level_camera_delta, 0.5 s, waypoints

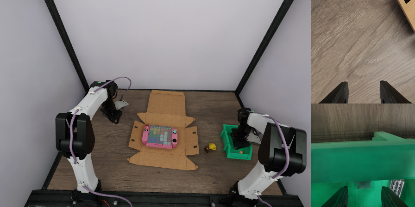R 456 769 401, 13 99 -4, -13 -2 -99, 31. L -214 677 497, 5 100 4, 76 -1 -65, 30. Camera 804, 1 73 68, 100 -1 0

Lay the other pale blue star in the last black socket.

R498518498501499500501 L500500500500500500501
